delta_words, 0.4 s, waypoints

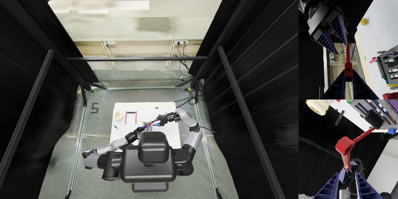R 44 1201 283, -92 33 -20, 36 52 -78, 31. L -23 1198 252, 75 34 57, -14 92 -36, 13. Camera 1440, 1 91 42, 100 -1 0

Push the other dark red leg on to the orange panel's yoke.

R left 34 down 12 near 8 tipaway 0 close 1 L right 0 tipaway 0 close 13
